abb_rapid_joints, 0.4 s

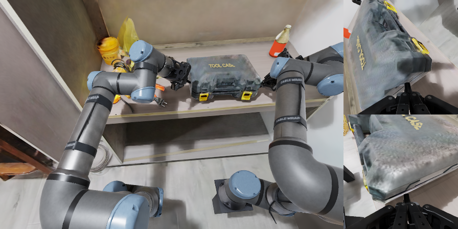R joints -114 -79 -101 -88 130 -86, 396 -414 59, 29 57 -77, 89 -46 0, 0. L joints -101 -75 -103 -66 59 112, 412 -76 104, 28 -57 -77, -67 46 -58, 0. Camera -184 24 708, 57 -2 -82, -7 -100 -3
T_ROB_R: MoveAbsJ [-114.4,-78.5,-101.0,-87.9,129.6,-86.2], vmax, fine, tool0;
T_ROB_R: g_MoveTo 0.0;
T_ROB_L: MoveAbsJ [-100.6,-74.8,-102.7,-66.3,59.1,112.1], vmax, fine, tool0;
T_ROB_L: g_MoveTo 0.2;

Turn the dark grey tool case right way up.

T_ROB_R: MoveAbsJ [-114.3,-78.6,-103.3,-85.5,130.0,-86.2], vmax, fine, tool0;
T_ROB_R: g_MoveTo 0.5;
T_ROB_L: MoveAbsJ [-100.8,-74.2,-105.6,-63.8,58.6,112.1], vmax, fine, tool0;
T_ROB_L: g_MoveTo 0.3;
